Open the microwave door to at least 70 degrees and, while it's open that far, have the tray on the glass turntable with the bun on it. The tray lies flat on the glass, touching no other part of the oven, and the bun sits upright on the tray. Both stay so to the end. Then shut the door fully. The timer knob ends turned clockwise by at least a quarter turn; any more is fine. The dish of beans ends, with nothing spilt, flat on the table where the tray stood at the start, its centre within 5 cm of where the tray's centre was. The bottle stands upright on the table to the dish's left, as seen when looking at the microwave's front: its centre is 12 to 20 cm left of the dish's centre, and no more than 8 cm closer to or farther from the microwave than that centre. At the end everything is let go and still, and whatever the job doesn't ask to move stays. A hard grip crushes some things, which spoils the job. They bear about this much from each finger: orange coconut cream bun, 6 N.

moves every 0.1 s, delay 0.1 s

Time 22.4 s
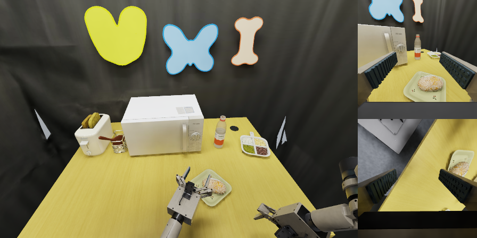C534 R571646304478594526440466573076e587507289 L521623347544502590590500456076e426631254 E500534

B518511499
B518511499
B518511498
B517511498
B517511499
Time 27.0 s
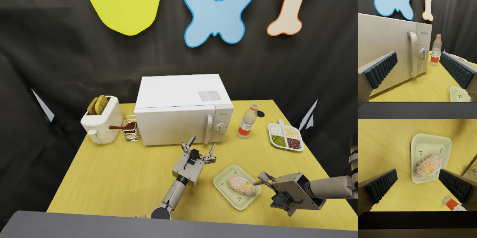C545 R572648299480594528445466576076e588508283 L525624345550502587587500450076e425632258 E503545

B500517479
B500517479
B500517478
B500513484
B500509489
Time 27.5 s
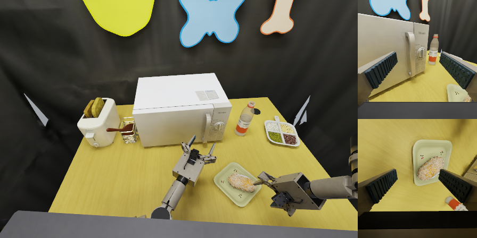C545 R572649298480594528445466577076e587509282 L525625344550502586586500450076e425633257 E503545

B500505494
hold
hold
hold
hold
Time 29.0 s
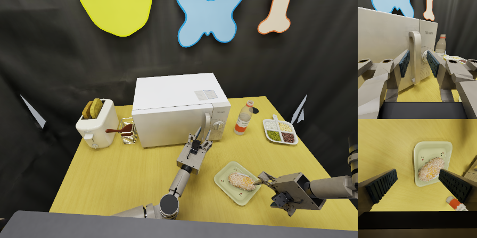C546 R571648298480594527445466576076e585509282 L525624356544502590590500456034e431628260 E503545

L505500513
L506499513
L506499513
L506499513
L506499512
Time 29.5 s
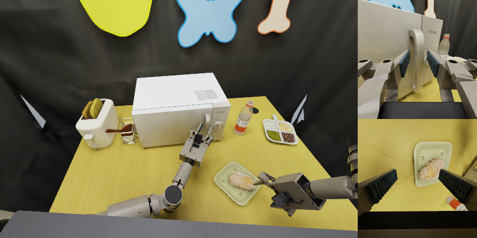C546 R571648298480594527445466576076e585509282 L527625363543502590590500457034e433624267 E503545

Re494501498 L504498506501499500482
Re494501498 L501498501501499500482
L501499500500500500488
hold
hold
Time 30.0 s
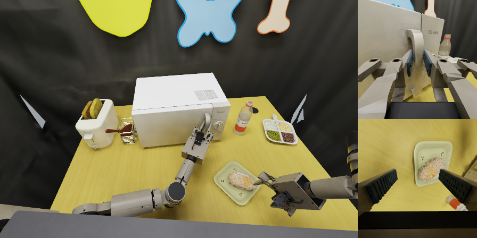C546 R571648298480594527445466576076e583509281 L529624365543501590590500457020e434621273 E503545

hold
L499500494500502500506
L499500488500505500500
L499500486500505500500
L498500486500505500500e491513482
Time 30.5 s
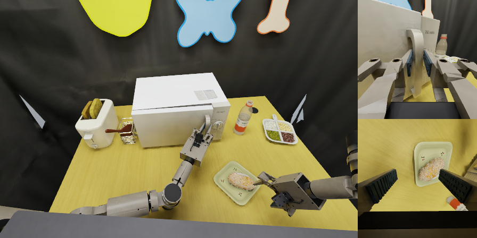C546 R571648298480594527445466576076e583509281 L529624362547502588588500453020e431624271 E503545

L498500486500505500500e492513479
L498500489500503500500
L498500489500503500500
L498500487500505500500
L498500486500505500500
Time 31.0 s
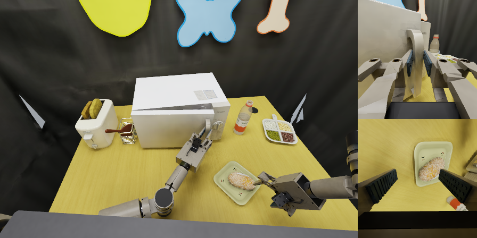C546 R571648298480594527445466576076e583509281 L528624354555502584584500445020e425629263 E503545

L497500486500505500500e492509484
L497500486500505500500e492508482
L497501490500503500500
L497500490500504500500
L497500487500505500500
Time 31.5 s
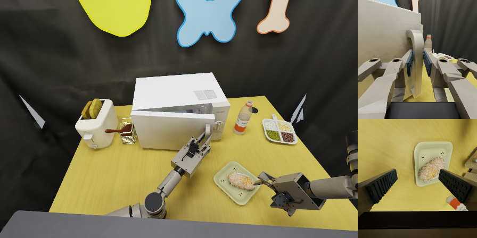C546 R571648298480594527445466576076e583509281 L527624348561502579579500439020e420633258 E503545

L496500486500505500500e492506484
Re495501498 L496500487500505500500e493506482
Re495501498 L495501487500504500500
L496500489500503500500
L496500489500504500500
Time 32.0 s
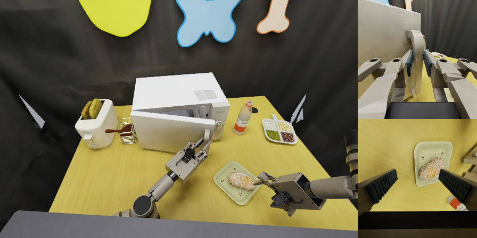C546 R571648298480594527445466576076e582509281 L525624341568502573573500432020e415636252 E503545

L495500488500505500500
L495501487500505500500e491504487
L495501487500505500500e492504485
L494501487500505500500
L495501490500504500500
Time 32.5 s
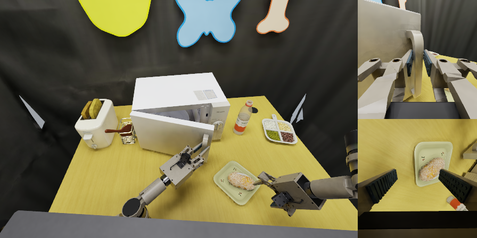C546 R571648298480594527445466576076e582509281 L522624334575501566566500425020e409638249 E503545

L495500490500504500500
L494500488500504500500e487502496
L493501488500504500500e487502495
L493501488500505500500
L493501488500505500500
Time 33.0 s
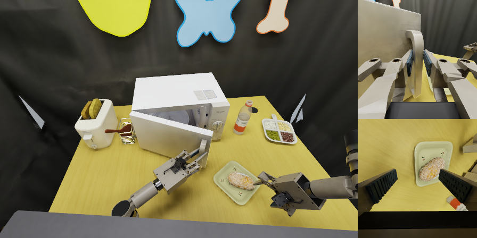C546 R571648298480594527445466576076e582509281 L519624328580501560560500420020e402639249 E503545

L495501490500504500500
L494500490500504500500
L493500489500505500500
L492501489500505500500e485500500
L492501489500505500500e485500499
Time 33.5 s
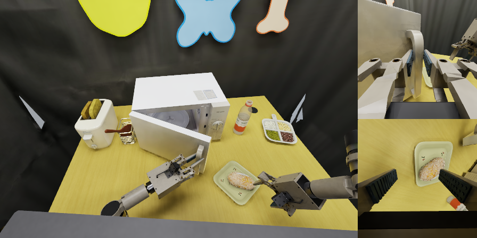C546 R571648298480594527445466576076e582509281 L516624322585501553553500415020e392639252 E503545

L492500489500504500500
L493500491500504501500
L493501491500504501500
L491500490500504500500e485498501
L491500489500505500500
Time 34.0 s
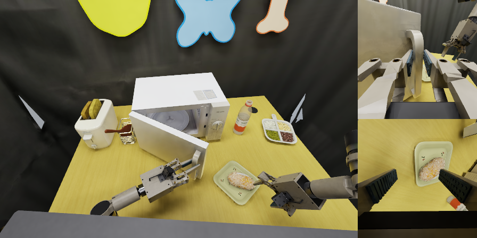C546 R571648298480594527445466576076e582509281 L512624316589501546546500411020e384638254 E503545

L491501490500505500500
L490501490500505500500
L492501492500504500500
L492500492500504500500
L490500491500504500500
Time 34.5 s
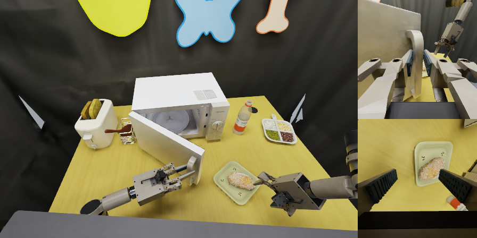C546 R571648298480594527445466576076e582509281 L507624311593501538538500407020e375636255 E503545

L490501491500504500500
L490501491500505500500
L489500491500505501500
L491501493500504501500
L491501493500504500500
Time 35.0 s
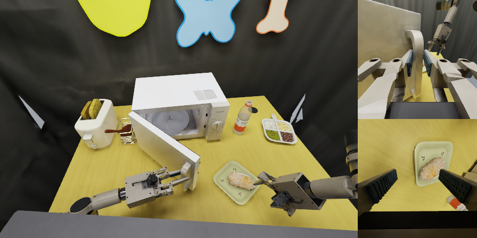C546 R571648298480594527445466576076e582509281 L502624306596501529529500404020e367633257 E503545

L489500493500504500500
L489500492500504500500
L489501492500505500500
L488501493500505500500
L490501494500503500500
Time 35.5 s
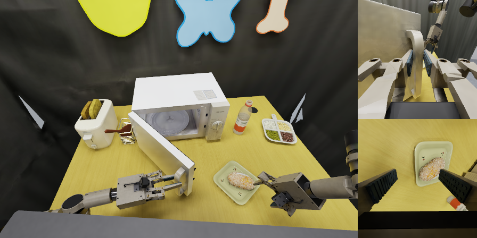C546 R571648298480594527445466576076e582509281 L496624301598501520520500402020e360630258 E503545

R500500500500500500465 L491501494500503501500
R500500500500500500465 L489500494500505501500
R500500500500500500472 L488500494500505500500e494498492
R500500500500500500489 L488501494500504500500e497501487
L488501494500504500500
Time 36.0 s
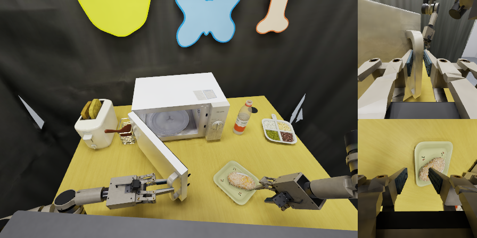C546 R571648298480594527445466576041e581509281 L491624297599501512512500401020e355627257 E503545

L490500495500504500500
R500503500503500502474 L489501496500504500500
R501505500505499504474 L488501495500504500500
R503507498505499503482 L487500495500504500500
R502507498505499503500 L487500495500504501500
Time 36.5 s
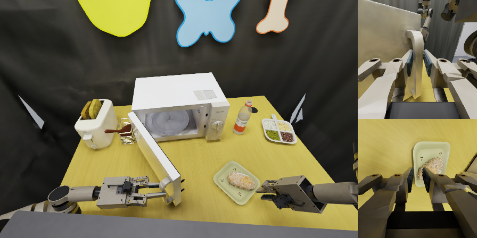C546 R571649299476591532446459574017e578514283 L485624294600501503503500400020e351625256 E503545

R502507498505498503500e506524519 L487501495500505501500
R502506498504499503500e513520519 L490501496500504500500e497498498
R502506498503500504500 L490501497500503500500e497499496
R501506499504499504500 L487500497500504500500
R501507500503498504500 L487501496500504500500
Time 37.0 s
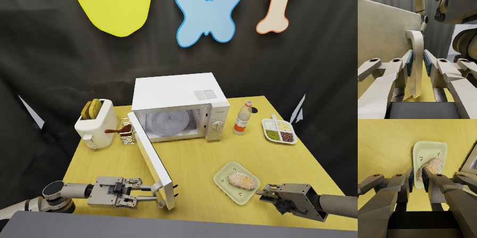C546 R571652298468586539448450569016e578526291 L478624291600501495495500400020e348622256 E503545

R502505499502499502500 L493501499
R502502499e516502507 L498500501
Re513497504
hold
hold
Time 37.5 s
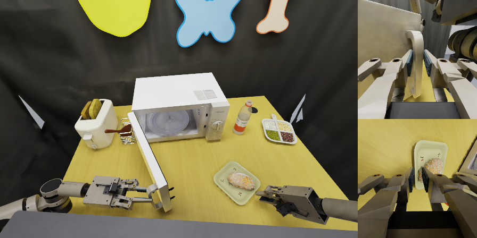C546 R572653298466585541448447567016e582532295 L476624290600501492492500400020e346621256 E503545

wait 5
R500503499503499502500 L495501500500502500500
R500505499505499504500 L491501498500503500500
R502506498505500503500 L491501498500503501500
R501505498505500503500 L491500499500503501500
R501505498504500503500e530528511 L492500499500503500500
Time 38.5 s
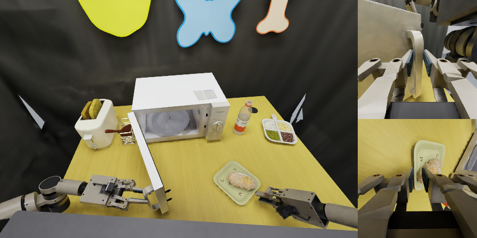C546 R571655299460580546450440562016e591541300 L473624289599501487487500401020e345619257 E503545

R502505498504500502500e520526507 L493501499
R501503498503500502500 L495501500500501500500
R501503498 L495500500500502500500
R500503499501500501500 L494500500
L495501500500501500500
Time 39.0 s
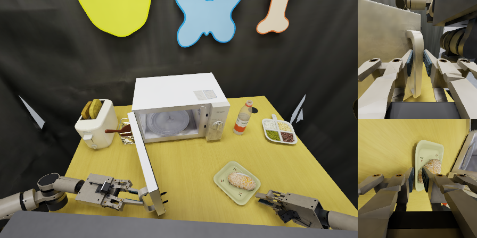C546 R572657298457575550452434558016e599552303 L469624288599501483483500401020e343618258 E503545

R501502499501500501500 L496501500500501500500
Re508509501 L496500500500501501500
R501502499501500501500 L496500500
L497500501500501500500
L497500501
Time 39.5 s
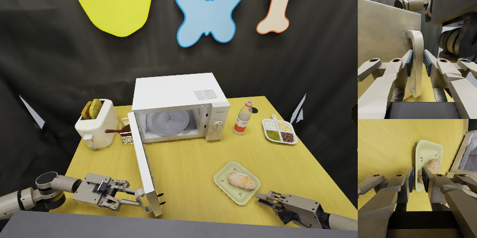C546 R572657298456573552453432557016e602556304 L467624287598501480480500402020e342616259 E503545

R500501500501500500500 L497500501500501500500
L497501501
R500501499501500501500 L498501501
Re509506500 L498500500500501500500
R500501500e509505500 L497500500
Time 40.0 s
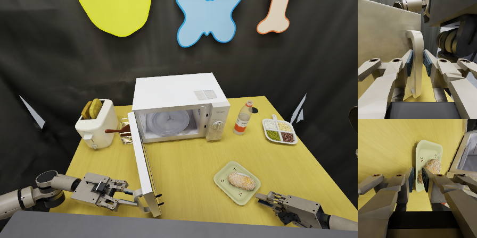C546 R572658298455573552453431556016e602558304 L466624287598501479479500402020e342616260 E503545

R500501501501500501500 L497500501
L498500501
R500501499501500501500 L498500501500501500500
R500501500 L498500500
R500501500501499500500 L498501501
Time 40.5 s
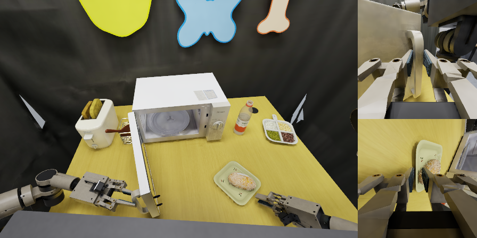C546 R572658298455572553454430555016e605559304 L465624287597501477477500403020e341615260 E503545

R500500500 L498501501
Re507506500
Re507505500
hold
hold
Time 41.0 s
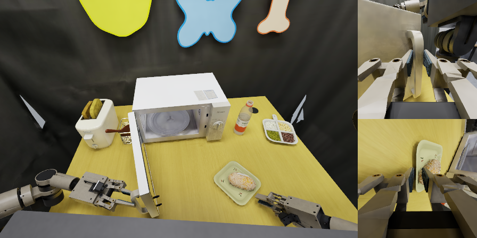C546 R572658298454571553454430554016e606560304 L464624286597501477477500403020e341615260 E503545

hold
R498505503
R495510506
R494510506
R494510506
R495509506
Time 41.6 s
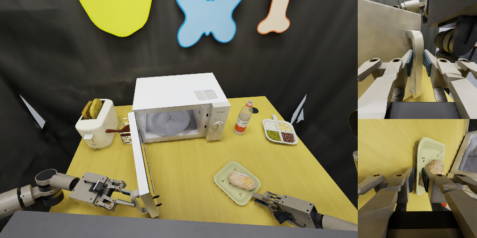C546 R570662300454571553453430554016e605561304 L464624286597501477477500403020e341615260 E503545

R494504506
R494501507e501497500
R494500507e502497500
R497500504
hold
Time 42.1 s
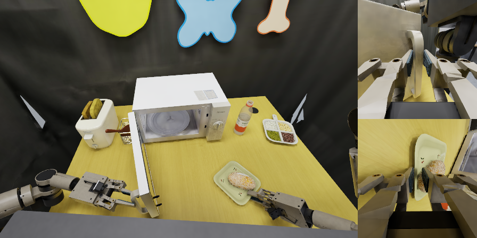C546 R568664303454571553454430554016e604560304 L464624287597501477477500403020e341615260 E503545

R500500500501500501485
R500500500501500501485
R500500500500500500492
hold
hold
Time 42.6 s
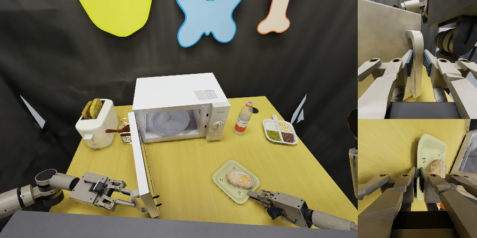C546 R567664303454571554454429554005e604561304 L464624287597501477477500403020e341615260 E503545

hold
R500494500503500502496
R500488500505500505496
R501489499505500505496
R502489499505500504496
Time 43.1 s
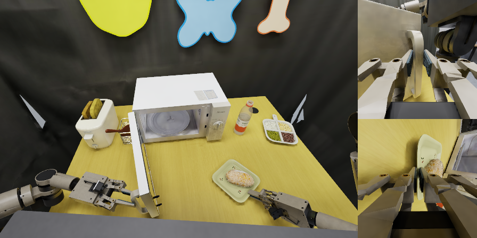C546 R567660303451565557457424550005e606564304 L464624287597501477477500403020e341615260 E503545

R501487499506500505496
R501488499505500505496
R501495499502501502497
hold
hold
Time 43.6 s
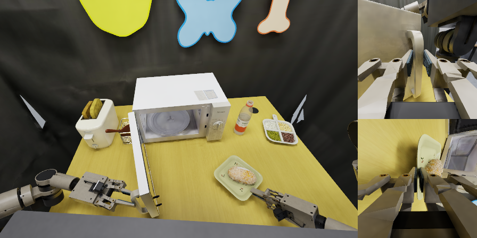C546 R568655303447558562463418544005e609569303 L464624287597501477477500403020e341615260 E503545

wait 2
R496500502500499500497e498498500
R485499508501498501497e491490502
R472496516501496502497e483481503
R460494522501494502497e477470503
R451490526501494501497e472464501
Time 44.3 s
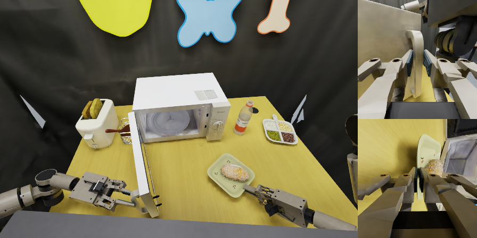C546 R559655308443557560462418542005e604563304 L464624287597501477477500403020e341615260 E503545

R445485526501494501497e468460497
R443481525501494501497e467459494
R444480521500494500497e469460490
R448479515500495499497e471463488
R456481510500496499497e475471487
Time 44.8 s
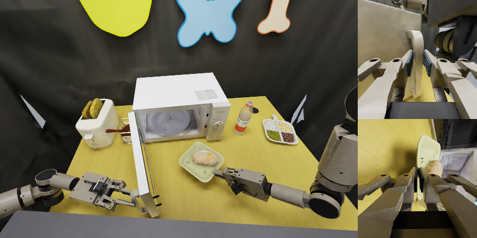C546 R530647320437557553457418538004e589544302 L464624287597501477477500403020e341615260 E503545

R466485506500497499497e481479489
R480490503e489488493
R492496501e496496497
R498499500
hold
